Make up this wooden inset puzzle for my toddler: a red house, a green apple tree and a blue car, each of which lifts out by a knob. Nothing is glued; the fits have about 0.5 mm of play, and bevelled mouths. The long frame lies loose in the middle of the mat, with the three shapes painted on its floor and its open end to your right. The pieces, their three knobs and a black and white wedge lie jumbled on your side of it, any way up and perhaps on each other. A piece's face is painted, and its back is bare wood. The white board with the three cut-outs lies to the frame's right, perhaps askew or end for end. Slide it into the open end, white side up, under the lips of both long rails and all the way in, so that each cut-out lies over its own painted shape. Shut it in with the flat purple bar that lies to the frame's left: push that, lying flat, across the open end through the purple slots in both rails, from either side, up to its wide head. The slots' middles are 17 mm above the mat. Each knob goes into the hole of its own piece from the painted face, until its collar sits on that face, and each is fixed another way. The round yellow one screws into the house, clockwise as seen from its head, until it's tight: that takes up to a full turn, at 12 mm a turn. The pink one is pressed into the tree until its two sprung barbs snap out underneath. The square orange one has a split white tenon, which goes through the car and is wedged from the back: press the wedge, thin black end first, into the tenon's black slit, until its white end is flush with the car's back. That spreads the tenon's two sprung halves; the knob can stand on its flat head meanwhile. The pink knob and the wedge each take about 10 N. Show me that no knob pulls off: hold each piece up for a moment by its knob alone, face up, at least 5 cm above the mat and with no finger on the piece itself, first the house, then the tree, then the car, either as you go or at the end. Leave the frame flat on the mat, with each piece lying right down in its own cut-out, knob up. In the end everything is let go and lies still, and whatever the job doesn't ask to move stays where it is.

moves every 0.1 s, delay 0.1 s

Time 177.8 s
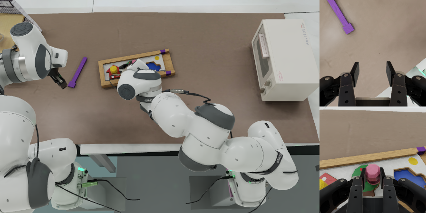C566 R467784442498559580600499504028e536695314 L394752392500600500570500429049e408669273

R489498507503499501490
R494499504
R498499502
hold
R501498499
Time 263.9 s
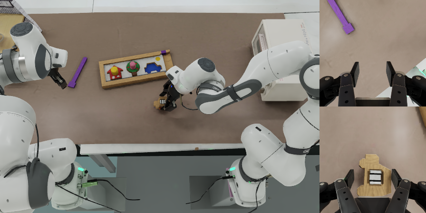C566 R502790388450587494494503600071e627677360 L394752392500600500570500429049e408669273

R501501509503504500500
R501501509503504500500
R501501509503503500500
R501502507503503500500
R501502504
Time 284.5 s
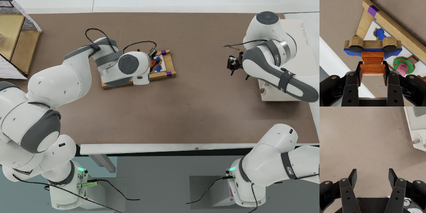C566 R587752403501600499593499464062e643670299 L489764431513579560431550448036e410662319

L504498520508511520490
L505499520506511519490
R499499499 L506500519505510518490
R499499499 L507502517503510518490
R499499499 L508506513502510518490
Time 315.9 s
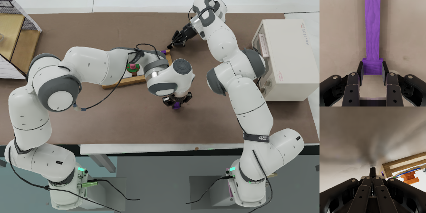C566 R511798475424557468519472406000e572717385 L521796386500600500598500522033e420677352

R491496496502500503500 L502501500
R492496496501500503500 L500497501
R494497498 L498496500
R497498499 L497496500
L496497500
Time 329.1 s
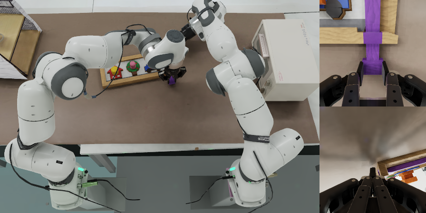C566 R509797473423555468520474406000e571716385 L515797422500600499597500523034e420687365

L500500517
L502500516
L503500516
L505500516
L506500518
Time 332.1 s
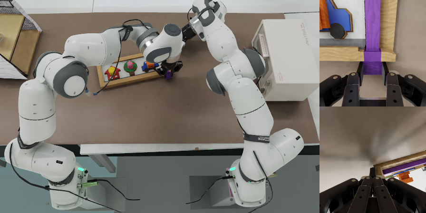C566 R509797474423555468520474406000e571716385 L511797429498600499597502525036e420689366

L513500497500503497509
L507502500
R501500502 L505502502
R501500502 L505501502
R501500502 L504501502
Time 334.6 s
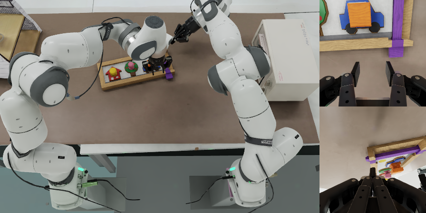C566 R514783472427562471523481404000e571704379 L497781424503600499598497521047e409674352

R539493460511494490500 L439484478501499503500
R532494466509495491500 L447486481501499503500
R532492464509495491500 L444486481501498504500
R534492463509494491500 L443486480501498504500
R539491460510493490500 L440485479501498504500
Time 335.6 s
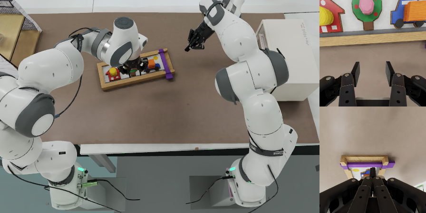C566 R535775452446581477534496406000e573678356 L468773416503600499598497520047e405662324

R531489465508493493500e534465461 L447486480501498503500
R534489463509492493500 L446485477500498503500
R538488461509491491500 L442485475500498503500
R530489466508493494500 L451487477500498503500
R529487464507493495500 L452486475500498503500
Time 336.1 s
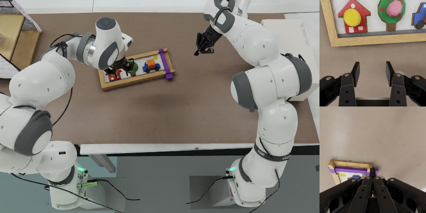C566 R546770443457588482542502409000e584668345 L453769413502600501598498521047e405660310

R531488463507493493500 L451486473499498502500
R535488460507492492500 L447485472
R525489467506494495500 L456487474
R525488465506494496500 L457486473
R528489465507493495500 L456486471
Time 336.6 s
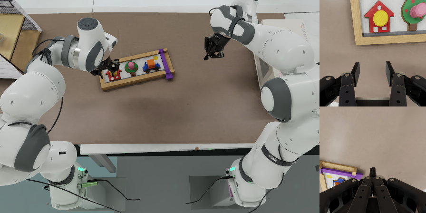C566 R556765433467593485550504414000e602661334 L438765409501600501598499521047e405661299

R531488462508492493500 L452485470
R522490469507494496500 L462488472
R523489469507494496500 L461488472
R528489469507493494500 L460488471
R531491468507493492500 L457487470
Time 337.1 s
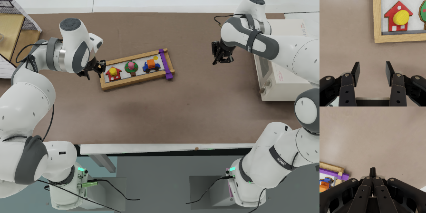C566 R565761424477597489558505419000e619661323 L425761405500600501598499521047e404662290

R533489464507492491500 L452486470
R535488461506492491500 L450485470
R530490465505493492500 L457488472
R530491467505494493500 L456489473499499503500
R529493470505494493500 L457490474499499504500
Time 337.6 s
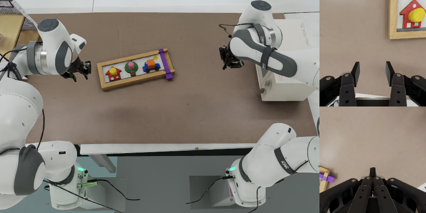C566 R575756414487599494566504425000e630663312 L412756400504600501598496522047e402664283

R526496474504495493500 L462492476499499504500
R524497476504495493500 L465493476499499503500
R522498478503496493500 L469494477499499503500
R518500482503497495500 L474495478498499504500
R517500484502497495500 L476495479498499504500
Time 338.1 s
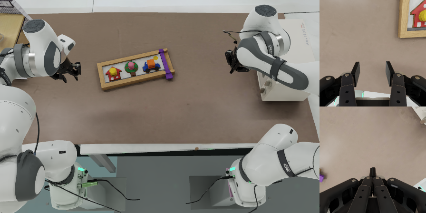C566 R580753409493600497570503429000e636666304 L403754398503600501598496522047e402666279

R517501486502498495500e507507480 L477495479498499504500
R517501487502498495500 L477496480499499503500
R515502489502498496500 L480496481499499503500
R515502489502498496500 L480497480499499503500
R516502489502497496500 L480497480498499503500
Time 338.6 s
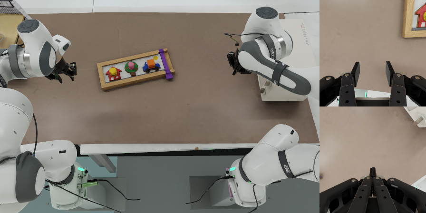C566 R582752406496600498571502430000e637667301 L400753397503600501598497522047e402666277

R517502488502497496500 L479496479498499503500
R517501488502497496500 L480496479498499503500
R515502489502497497500 L482497480498499503500
R513503491502497497500 L485497481498499503500
R512504492502498497500 L487498482499499504500
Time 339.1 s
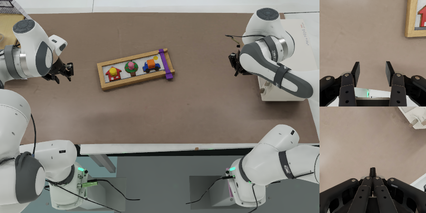C566 R584751404497600498572501431000e638668299 L397753396503600501598497522047e402667276

R511504493502498497500 L488498482499499504500
R511504494502498497500 L488498482499499503500
R511504494502498498500 L488499482498499503500
R509503495 L490498485499499503500
R506502496 L493498490
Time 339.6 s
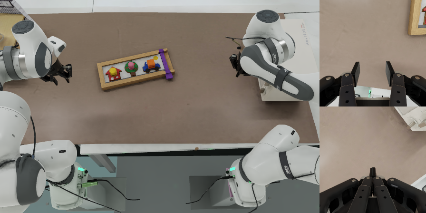C566 R586752403500600500573500432000e638668297 L395753394502600500598499522047e403667275

R503500498 L497498494
L499500498
hold
L501501502
R499501502 L501501503
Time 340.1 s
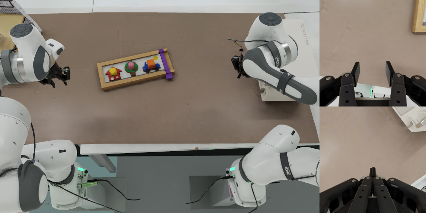C566 R587752402499600501574501432000e640670295 L394752391500600500597500523047e404669272

R499501502 L501501503
R499501502 L501500503
R499501502 L500500503
R499501502 L500500503
R499501502 L500500503
R499501502 L501500503
R499501502 L501500503
R499501502 L501500503
R499500502 L501500503
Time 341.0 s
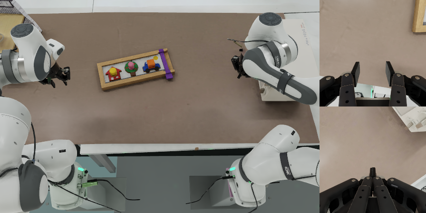C566 R587752402499600501574501433000e640670295 L394752391500600500597500523047e404669272

R499500502 L501500503
R499499502 L501499503
R499498502 L501499502
R499498502
R499498502
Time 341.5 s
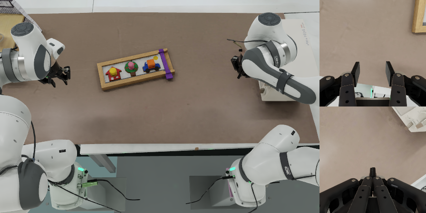C566 R587752402500600500574500433000e640669296 L394752392500600500597500522047e404669273

hold
hold
hold
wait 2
R499500499499500500540 L500500500500500500540
R499500499499500500540 L500500500500500500540
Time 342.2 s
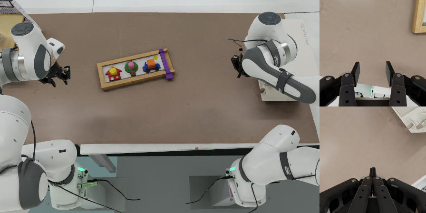C566 R587752403500600501574501432001e640669296 L394752392500600500597500522048e404669273

R499500499499500500540 L500500500500500500540
R499500499499500500540 L500500500500500500528
R499500499499500500540 L500500500500500500516
R500500499500500500540
R500500498500500500537
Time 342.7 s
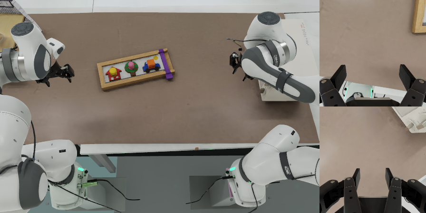C566 R587752403500600501574500433056e639669296 L394752392500600500597500522088e404669273

R500499498500500500525
R500499498500500500513
hold
hold
hold
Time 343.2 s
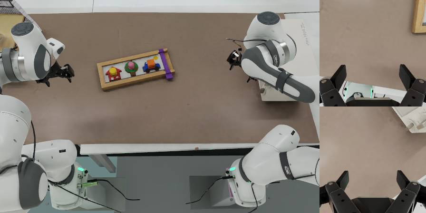C566 R587752403500600500574500433087e639669296 L394752392500600500597500522088e404669273

hold
hold
hold
hold
hold
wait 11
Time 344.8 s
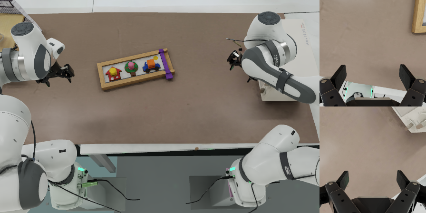C566 R587752403500600501574500433087e640669296 L394752392500600500597500522088e404669273

hold
hold
hold
hold
hold
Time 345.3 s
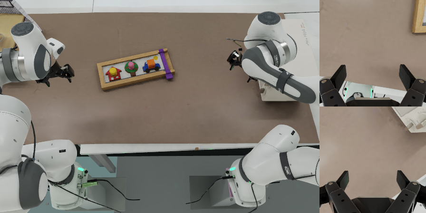C566 R587752403500600501574500433087e640669296 L394752392500600500597500522088e404669273

done
